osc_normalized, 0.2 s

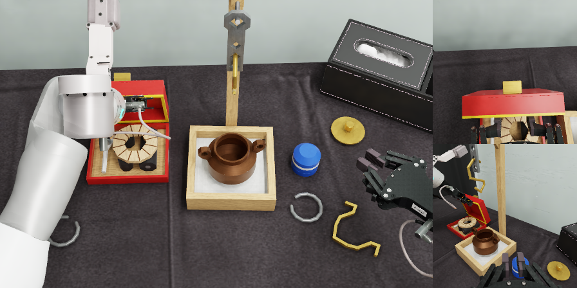R 498 -198 190, 73 67 -14, 68 -73 0, 13. L 647 174 125, 63 2 -77, 3 -100 0, 38. Camera 89 13 838, 56 0 -83, 1 -100 0

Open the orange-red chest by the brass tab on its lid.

[0.000, 0.000, 0.000, 0.000, 0.000, 0.000, 0.64, -0.003, 0.002, -0.005, -0.001, 0.020, -0.004, -0.05]
